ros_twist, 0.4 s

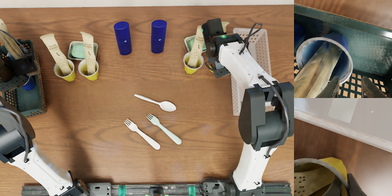R 431 -250 85, 20 -38 -91, -96 -28 -10, 7. L 370 474 114, 8 6 -99, -87 -48 -10, 25. Camera 41 30 900, 32 0 -95, -2 -100 0

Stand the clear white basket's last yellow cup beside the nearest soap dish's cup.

right_twist: {linear: {x: -0.001, y: 0.001, z: -0.026}, angular: {x: 0.00, y: 0.00, z: 0.00}}
right_gripper: {position: 0.000}
left_twist: {linear: {x: -0.002, y: -0.001, z: -0.014}, angular: {x: 0.00, y: 0.00, z: 0.00}}
left_gripper: {position: 0.026}
